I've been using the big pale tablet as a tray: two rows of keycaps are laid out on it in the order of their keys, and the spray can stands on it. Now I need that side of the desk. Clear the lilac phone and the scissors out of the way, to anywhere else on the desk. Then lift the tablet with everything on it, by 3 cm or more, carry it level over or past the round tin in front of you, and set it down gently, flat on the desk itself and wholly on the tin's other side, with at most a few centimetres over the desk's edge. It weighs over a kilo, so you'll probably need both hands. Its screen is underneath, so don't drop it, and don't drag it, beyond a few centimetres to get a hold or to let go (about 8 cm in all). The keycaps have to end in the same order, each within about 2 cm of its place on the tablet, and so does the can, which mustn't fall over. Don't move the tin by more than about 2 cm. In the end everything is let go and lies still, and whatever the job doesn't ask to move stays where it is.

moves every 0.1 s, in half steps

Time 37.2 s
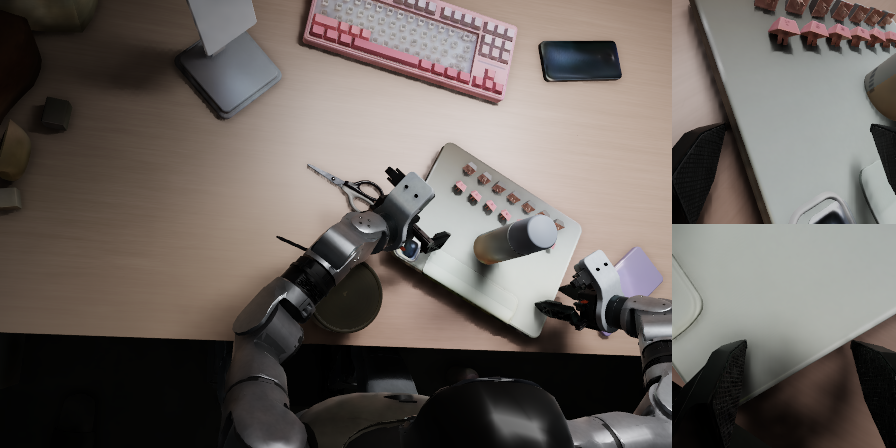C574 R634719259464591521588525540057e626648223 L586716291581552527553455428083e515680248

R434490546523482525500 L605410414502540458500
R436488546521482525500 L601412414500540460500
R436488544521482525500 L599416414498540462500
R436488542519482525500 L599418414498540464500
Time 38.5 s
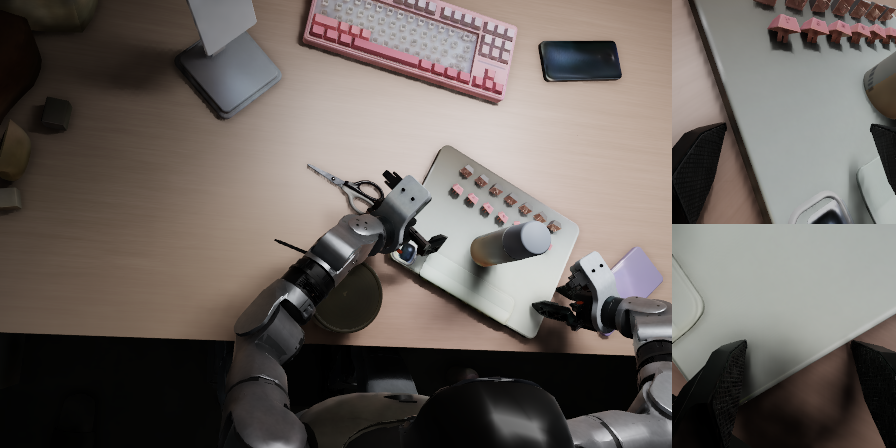C574 R635721258465591521588524541057e626650224 L586718290581552526553455428083e516681247

R442486533515486523500 L588426425498534468500
R449490527513488519500 L576440432497530474500
R461494518509492514500 L561456446497524480500
R472498510505496510500 L542472460497518488500
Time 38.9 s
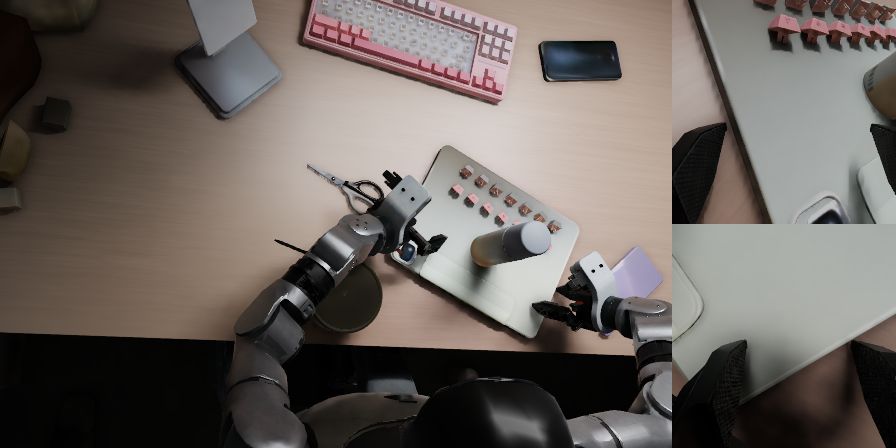C574 R635721258465591521588524541057e626650224 L586718290581552527553455428083e516681247

R486498501500498506500 L527484476498510492500
R498498494498502502500 L510496491500504498500
R504498492498502500500 L502502502502500502500
R509498489496504498500 L495506510504498506500
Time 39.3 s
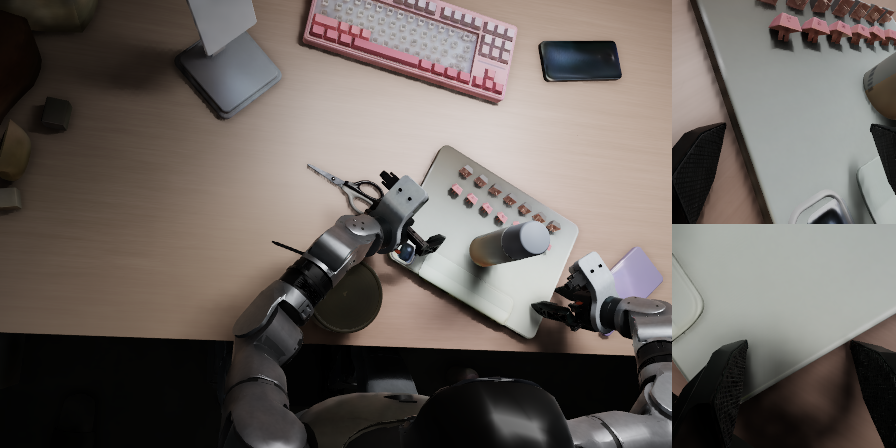C574 R634721258465591521588524541055e626649223 L585718290582551527552453429083e515681247

R515492487 L495498510504500506500
R517488485 L492490508502502506500
R519470483 L490468503
R523454479 L490446499
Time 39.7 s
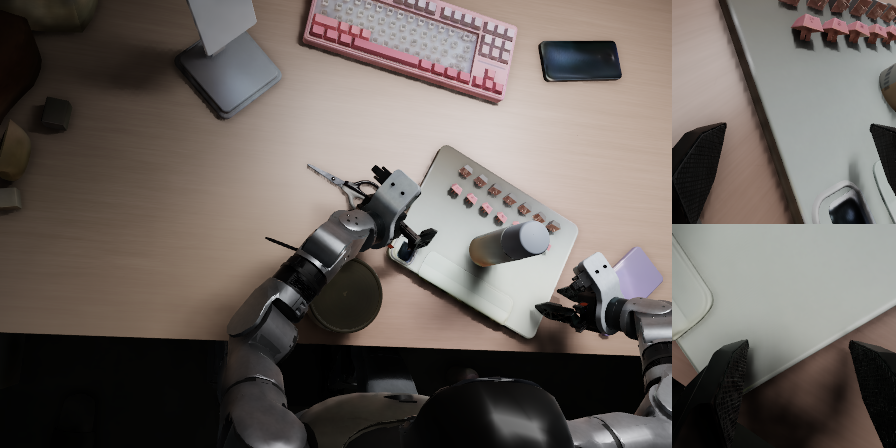C574 R635718257464591520587525542055e626646222 L580718293578555529557456430082e513681247

R516436469498504496514 L489420489504506498500
R506430464498504498514 L489402481504506494500
R496436462498504500518 L483410475504506494500
R488450465498502502511 L481422475504506496500
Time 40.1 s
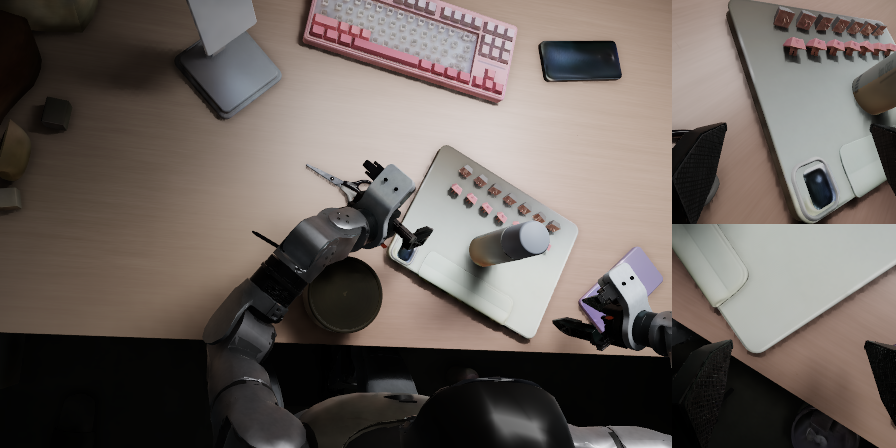C574 R635706252465592520588525541075e626635218 L574707291578555529557455431082e507681246

R490468470500502500509 L489442479504508496500
R497482474 L495456482504506496500
R503492482 L505470488504506496500
R511496487496504496500 L512476491504506496500
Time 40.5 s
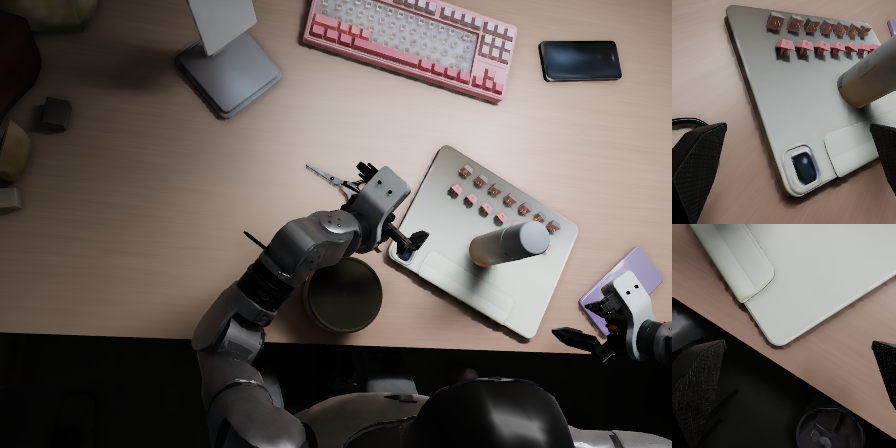C574 R632702250463591521587526542081e625629217 L571702289579555528556455431082e504682246

R513500489496504494500 L514482495504504498500
R515500489496504494500 L514482497506504498500
R515500489496504494500 L514482497506504498500
R517498489498504494500 L516482495506506496500
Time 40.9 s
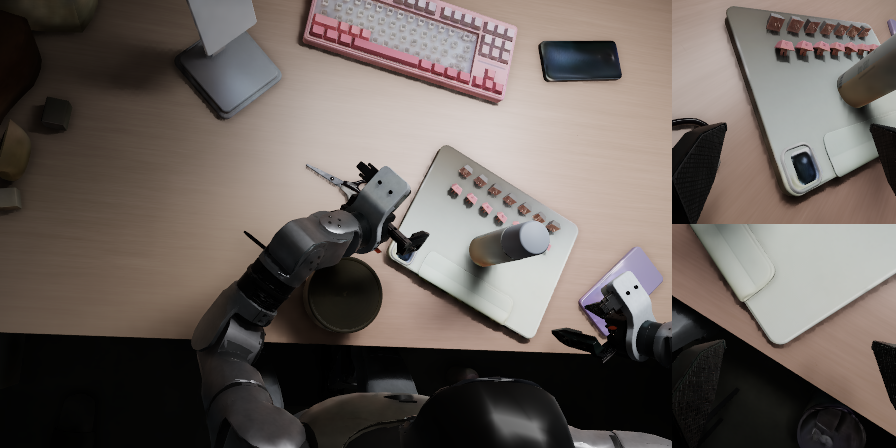C574 R633702249464591520588525541081e625629217 L571702289579555528556455430082e504682246

R514500491498504496500 L512486497504504498500
R508500496 L510490497
R504500498 L504496500
hold
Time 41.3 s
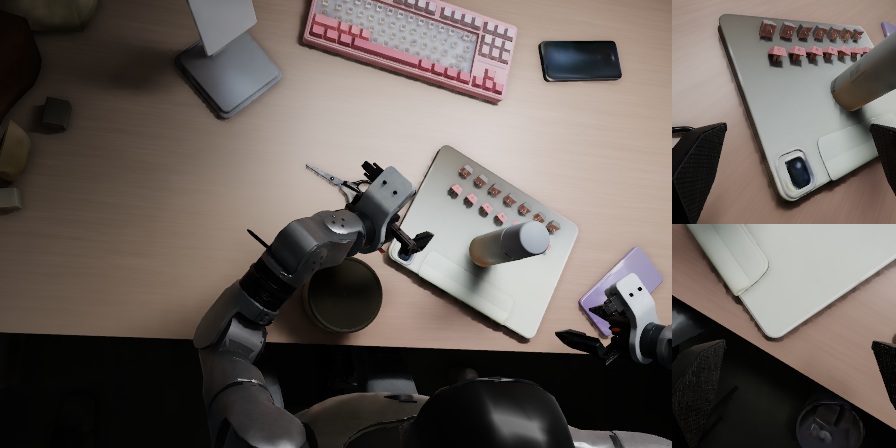C574 R634702249465592520588524540081e625629217 L573700289580554528555456429082e504681246

hold
hold
hold
hold
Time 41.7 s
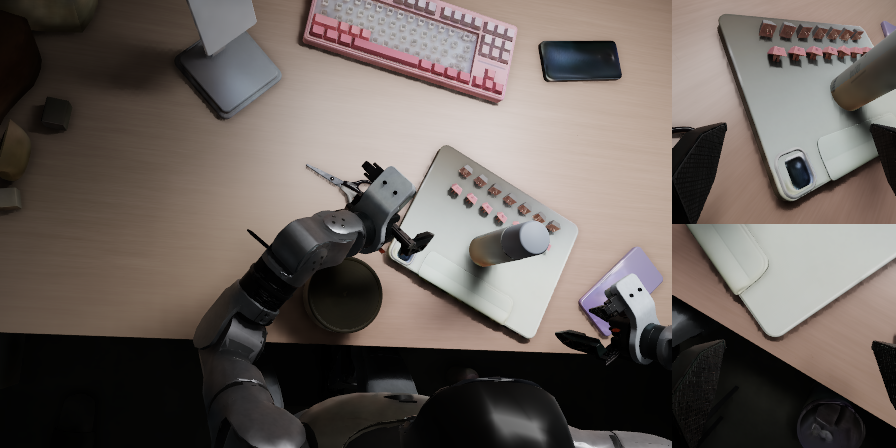C574 R634702248465592520588525540081e625629217 L573700288580554528555456429082e504681246

hold
hold
hold
hold
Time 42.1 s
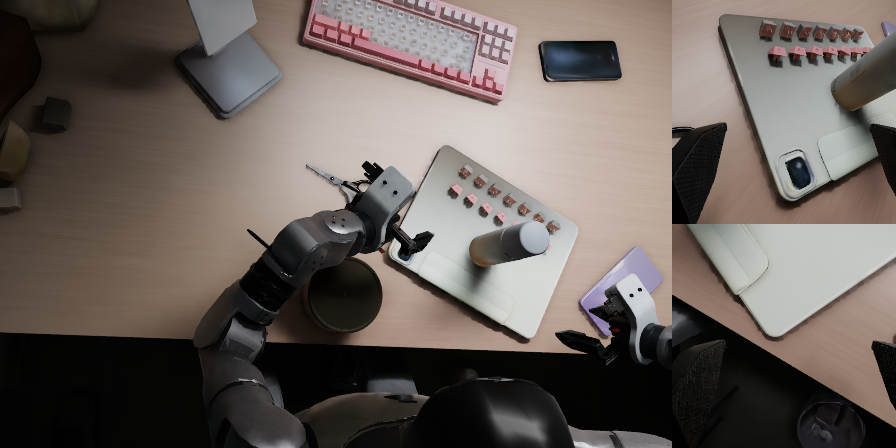C574 R634702248465592520588525540081e625629217 L573700289580554528555456429082e504681246

hold
hold
hold
hold
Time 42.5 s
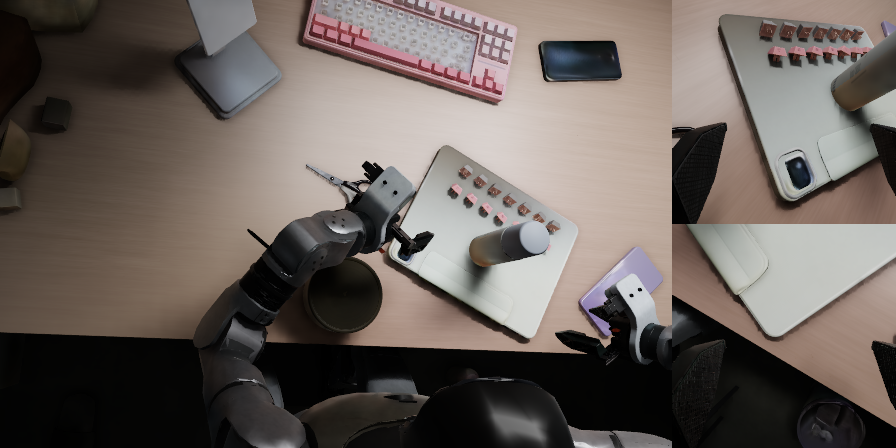C574 R634702248465592520588525540081e625629217 L573700289580554528555456429082e504681246

done
